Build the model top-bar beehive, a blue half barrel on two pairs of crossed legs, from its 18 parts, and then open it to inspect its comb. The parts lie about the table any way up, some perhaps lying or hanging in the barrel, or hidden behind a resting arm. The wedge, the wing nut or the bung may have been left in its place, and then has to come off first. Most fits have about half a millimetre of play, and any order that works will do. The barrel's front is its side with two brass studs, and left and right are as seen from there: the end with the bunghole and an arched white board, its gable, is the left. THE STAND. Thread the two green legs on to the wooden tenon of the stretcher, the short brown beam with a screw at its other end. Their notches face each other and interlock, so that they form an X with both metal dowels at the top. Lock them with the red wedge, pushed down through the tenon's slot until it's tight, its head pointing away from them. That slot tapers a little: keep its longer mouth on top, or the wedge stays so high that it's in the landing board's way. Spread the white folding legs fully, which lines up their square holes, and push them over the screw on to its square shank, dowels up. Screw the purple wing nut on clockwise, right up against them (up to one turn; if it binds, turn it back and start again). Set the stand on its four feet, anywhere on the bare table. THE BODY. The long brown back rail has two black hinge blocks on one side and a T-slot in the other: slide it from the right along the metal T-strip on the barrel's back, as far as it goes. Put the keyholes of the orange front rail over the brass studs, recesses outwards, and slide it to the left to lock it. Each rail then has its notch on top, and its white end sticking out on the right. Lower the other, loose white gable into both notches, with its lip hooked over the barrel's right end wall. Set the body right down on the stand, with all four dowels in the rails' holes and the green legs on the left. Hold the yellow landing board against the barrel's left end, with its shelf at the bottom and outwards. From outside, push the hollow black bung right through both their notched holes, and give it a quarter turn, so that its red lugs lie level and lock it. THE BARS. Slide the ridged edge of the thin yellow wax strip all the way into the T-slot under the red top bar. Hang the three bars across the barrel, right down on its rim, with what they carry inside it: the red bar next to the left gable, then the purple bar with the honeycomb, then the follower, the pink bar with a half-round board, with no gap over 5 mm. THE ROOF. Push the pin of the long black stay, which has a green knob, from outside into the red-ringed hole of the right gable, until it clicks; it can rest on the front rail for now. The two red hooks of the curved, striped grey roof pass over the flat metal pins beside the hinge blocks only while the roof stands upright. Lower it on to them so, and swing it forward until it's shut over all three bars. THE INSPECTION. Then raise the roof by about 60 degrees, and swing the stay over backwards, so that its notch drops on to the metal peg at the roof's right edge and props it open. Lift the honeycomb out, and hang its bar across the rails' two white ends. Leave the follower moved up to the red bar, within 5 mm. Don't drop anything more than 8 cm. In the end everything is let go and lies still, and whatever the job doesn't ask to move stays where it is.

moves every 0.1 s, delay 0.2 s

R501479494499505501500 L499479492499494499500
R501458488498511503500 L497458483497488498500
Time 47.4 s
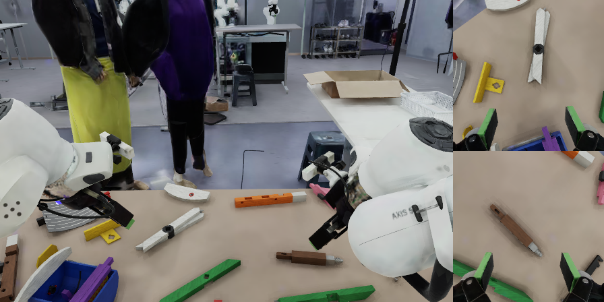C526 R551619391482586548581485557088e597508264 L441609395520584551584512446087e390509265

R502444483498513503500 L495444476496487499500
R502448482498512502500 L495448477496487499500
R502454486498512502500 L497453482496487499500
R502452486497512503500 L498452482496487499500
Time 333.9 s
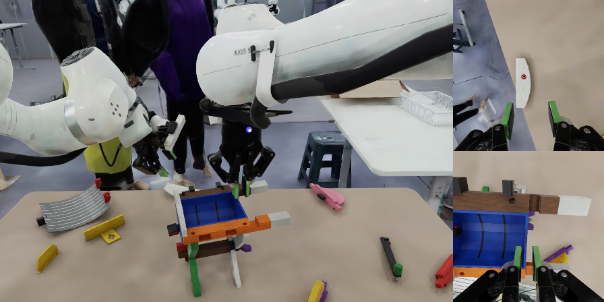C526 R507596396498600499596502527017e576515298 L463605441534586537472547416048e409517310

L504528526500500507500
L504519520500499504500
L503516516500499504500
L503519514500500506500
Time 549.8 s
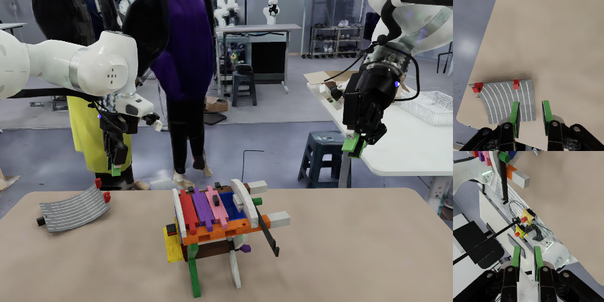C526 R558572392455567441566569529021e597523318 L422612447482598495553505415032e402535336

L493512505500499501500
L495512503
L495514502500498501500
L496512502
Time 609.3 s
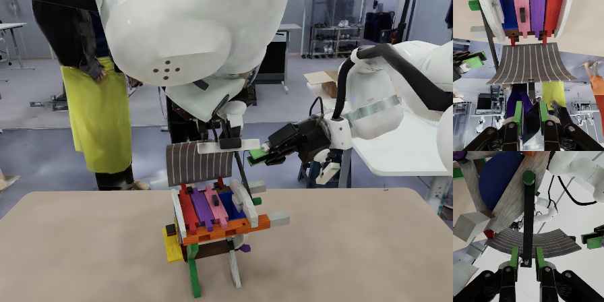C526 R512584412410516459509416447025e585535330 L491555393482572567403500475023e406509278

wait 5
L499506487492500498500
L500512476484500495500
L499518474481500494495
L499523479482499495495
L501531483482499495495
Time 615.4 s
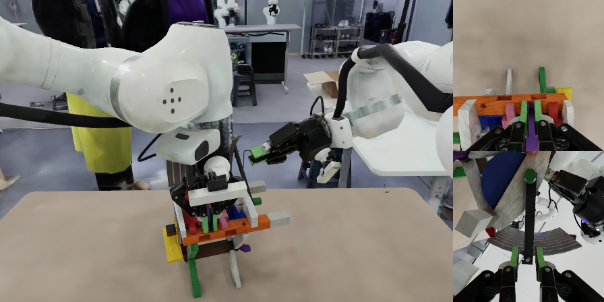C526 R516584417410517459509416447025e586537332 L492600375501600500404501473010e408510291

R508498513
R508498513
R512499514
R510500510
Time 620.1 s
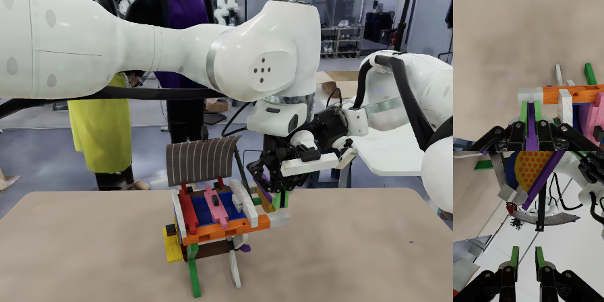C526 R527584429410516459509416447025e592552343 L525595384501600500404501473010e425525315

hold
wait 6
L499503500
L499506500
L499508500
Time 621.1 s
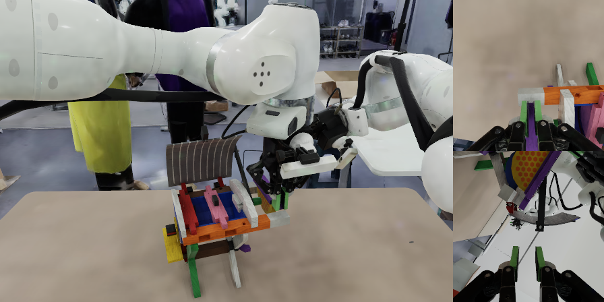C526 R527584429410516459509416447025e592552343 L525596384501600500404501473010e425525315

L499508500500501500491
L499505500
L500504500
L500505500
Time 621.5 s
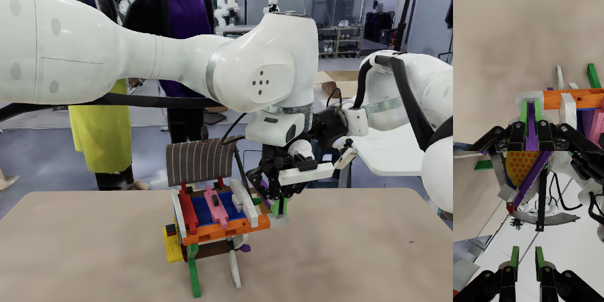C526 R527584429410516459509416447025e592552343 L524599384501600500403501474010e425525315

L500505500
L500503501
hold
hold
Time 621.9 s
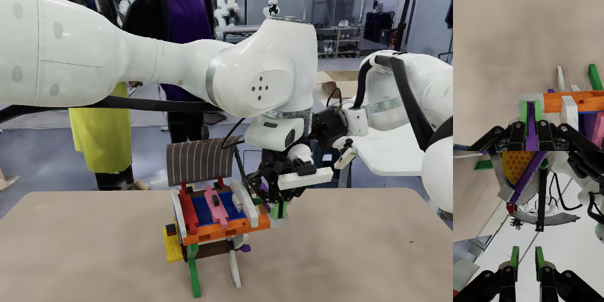C526 R527584429410516459509416447025e592552343 L524600384501600500403501474010e425525315

hold
L500501500499500500514
L500501500499500500508
L501501500500500500508
L501499499
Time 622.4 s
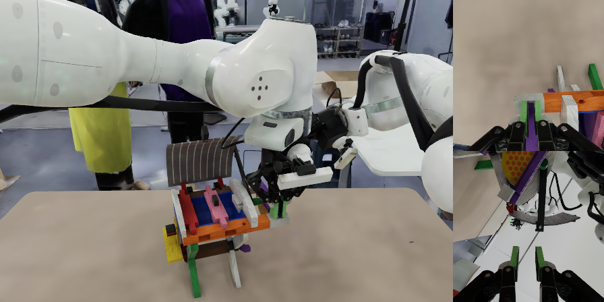C526 R527584429410516459509416447025e592552343 L524600384501600499403501474018e425525315

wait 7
L500499500
L500492500
L500484500
L500480500
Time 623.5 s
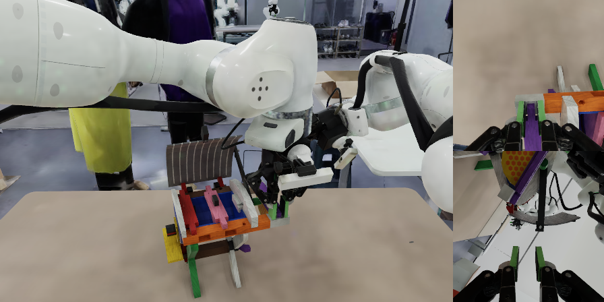C526 R527584429410516459509416447025e592552343 L524599384501600500403501474017e425525315

L501481499
L501491500
L501497500
hold
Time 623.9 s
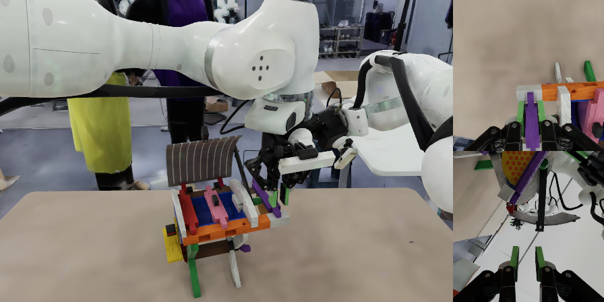C526 R527584429410516459509416447025e592552343 L524592384501600500403501474017e425525315

hold
hold
hold
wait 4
L486494502503500501500
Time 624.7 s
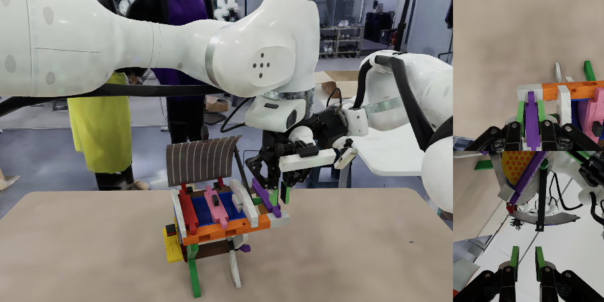C526 R527584429410516459509416447025e592552343 L524592384501600500403501474017e424524313

L473488504506500502500
L468485504508500502500
L470488503508500502500
L470492505508500502500
L471492505507500501500
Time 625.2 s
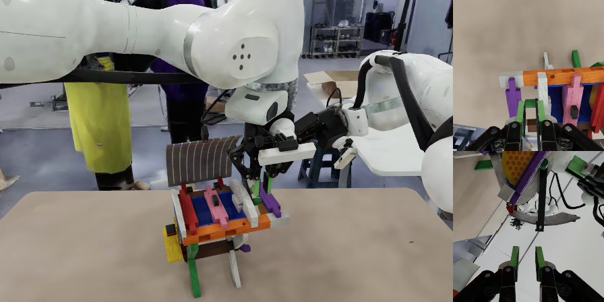C526 R527584429410516459509416447025e592552343 L513587386498600509403500474017e419518307

L471496505506500501500
L475502505506500502500
L478505507506500502500
L482502505505500501500
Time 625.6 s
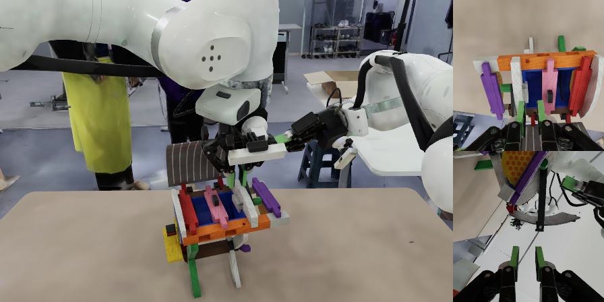C526 R527584429410516459509416447025e592552343 L502585388496598518403500474017e413513299

L488501502
L492505503
L496509503501500500500
L496509503
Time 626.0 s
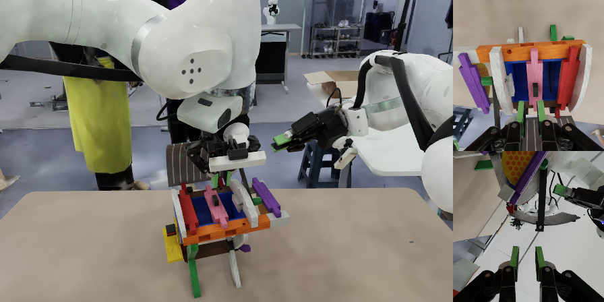C526 R527584429410516459509416447025e592552343 L497585390494597522403500474017e411512295

L496507503502500500500
L496506502
L495506502
L495506502
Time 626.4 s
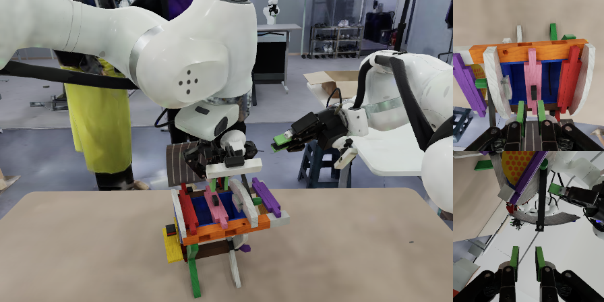C526 R527584429410516459509416447025e592552343 L495589391495597523403501474017e410512295

L497504502502500501500
L498502501
hold
hold
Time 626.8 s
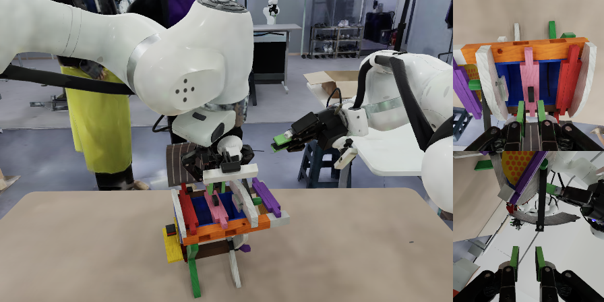C526 R527584429410516459509416447025e592552343 L494590391494597524403500474017e410512295

hold
L498506501
L498510502
L499512503
L500507503
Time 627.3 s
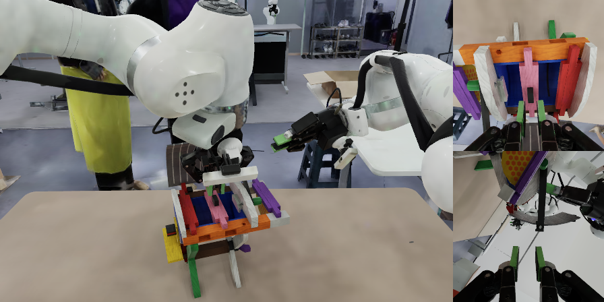C526 R527584429410516459509416447025e592552343 L494592392494597524403500474017e410512295

L500506502
L500506502
L500508502
L500508503
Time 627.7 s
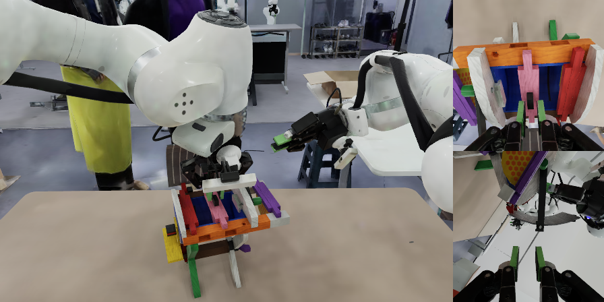C526 R527584429410516459509416447025e592552343 L494595392494597525403500474017e410512296

L500506502
L500503501
hold
L500500501500500500483
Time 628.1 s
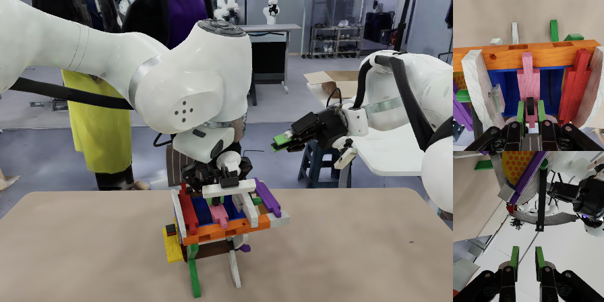C526 R527584429410516459509416447025e592552343 L493597393494597524403500474017e411512297

L500500501500500500483
L500500501500500500485
L500500500499500500492
L500500500500500500492
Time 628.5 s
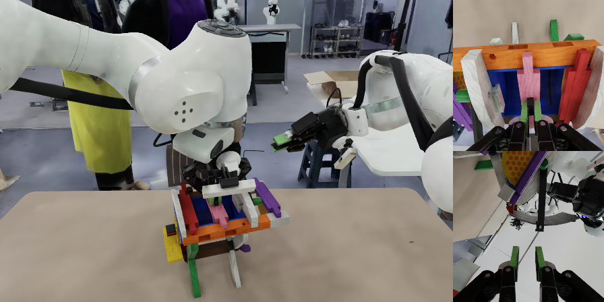C526 R527584429410516459509416447025e592552343 L493597393494597525403500474009e410512297

L500500500500500500492
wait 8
L497500499
L493500498
L489500497
L489500497
L494500498
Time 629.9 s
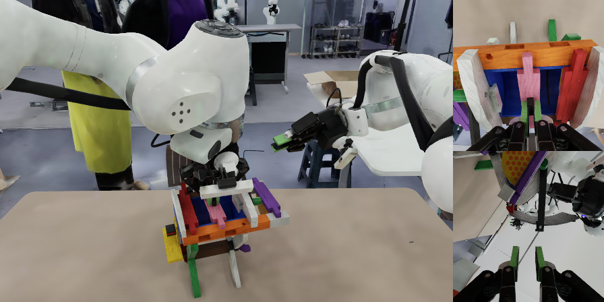C526 R527584429410516459509416447025e592552343 L491597392493597525404500474009e410512295

L495499498
L495499498
L493499498
L494500498
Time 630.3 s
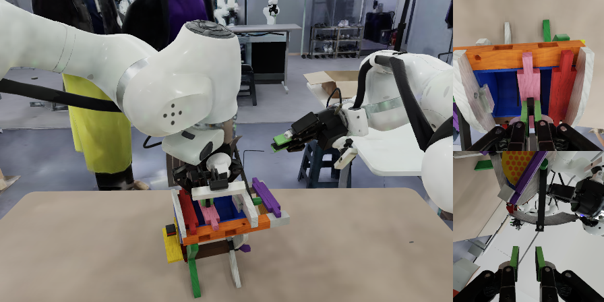C526 R527584429410516459509416447025e592552343 L489597392493597525404500474009e409511293

L494500498
L494500498
L496499499
hold
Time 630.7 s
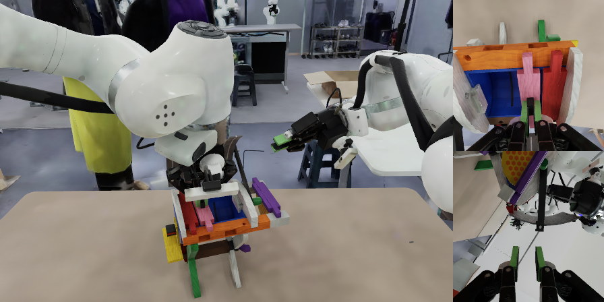C526 R527584429410516459509416447025e592552343 L486597391493597525404500474009e408510291

hold
hold
L500500500499500499514
L500500500499500499510
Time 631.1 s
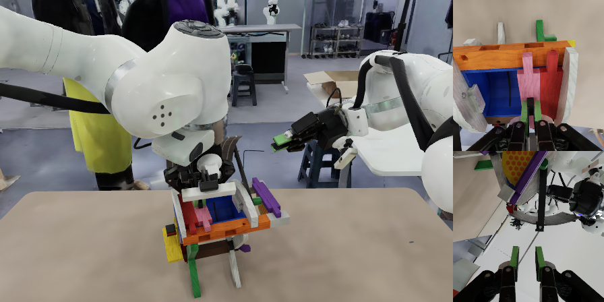C526 R527584429410516459509416447025e592552343 L486597391494597525403500474009e407510291

L500500500500500500510
hold
hold
hold
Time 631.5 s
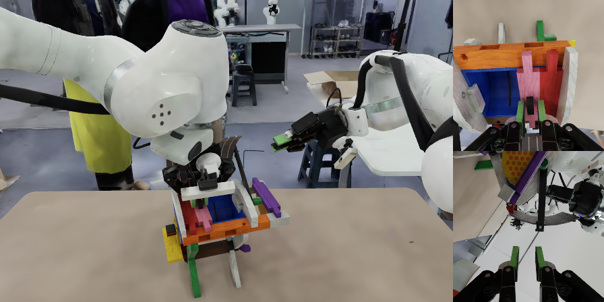C526 R527584429410516459509416447025e592552343 L486597391494597524403501474018e407510291

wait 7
L501492498
L502485496
L502480495
L501483495
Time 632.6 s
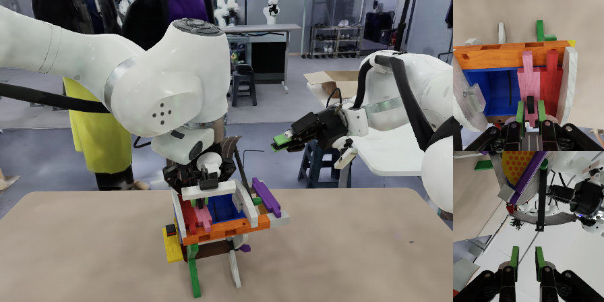C526 R527584429410516459509416447025e592552343 L486594390494597525404501474018e407510290

L501492498
L501498499
hold
hold
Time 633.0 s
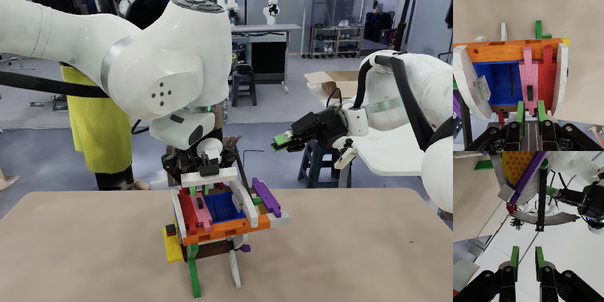C526 R527584429410516459509416447025e592552343 L486590389494597525404500473018e407510288

hold
L501494498500500500517
L501487497500500500517
R500500500500500500521 L501481495500500501532
R500500500500500500521 L501481495500500501523
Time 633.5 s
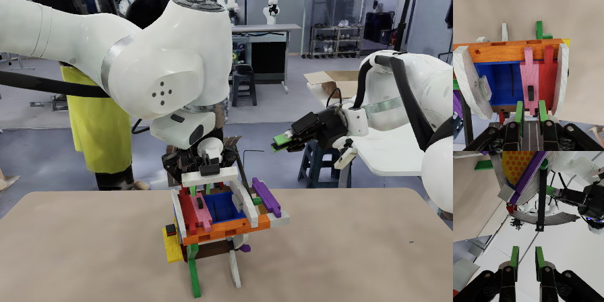C526 R527584429410516459509416447025e592552343 L487588389494597525404501473030e407510288

R500500500500500500539 L502482495500500500532
R500500500500500500531 L501483495500500500523
R500500500500500500522 L500487495500500500514
R500500500500500500534 L500490496500500500523
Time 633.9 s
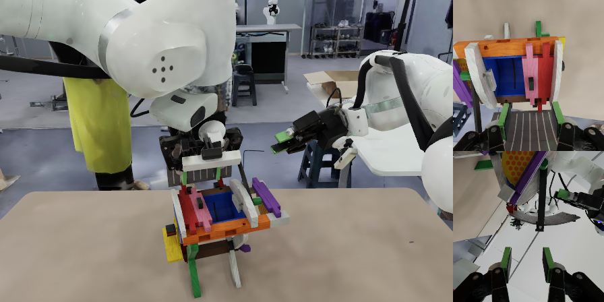C526 R527584429410516459509416447053e592552343 L487580387493597525404500474064e406509286

R500500500500500500525 L500492498500500500518
R500500500500500500518 L500491498500500500515
R500500500500500500509 L500491497499500500506
L500493497
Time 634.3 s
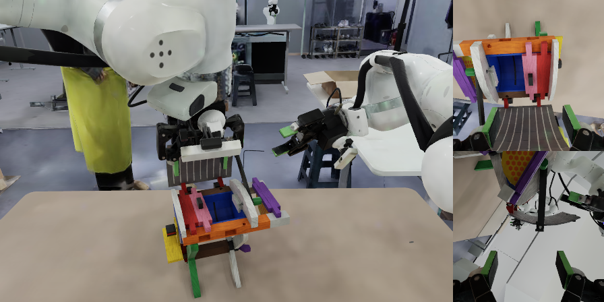C526 R527584429410516459509416447086e592552343 L488576386493597525404500474087e406509285

L500492498
L501493498
L500495498
L500498499
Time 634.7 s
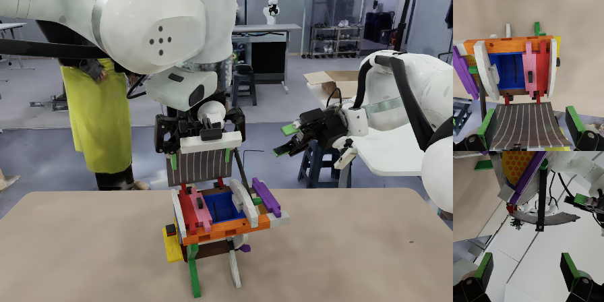C526 R527584429410516459509416447088e592552343 L488573385494597525404500474087e406509285

hold
hold
hold
hold
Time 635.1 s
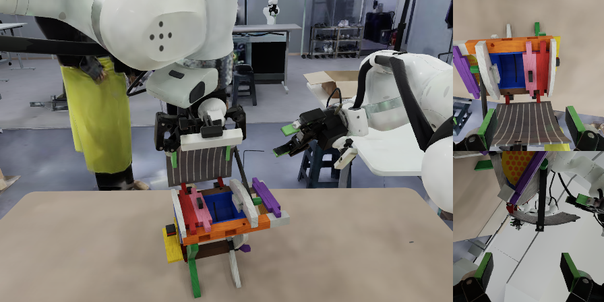C526 R527584429410516459509416447088e592552343 L488573385493597524404500474087e406509285

hold
hold
hold
hold
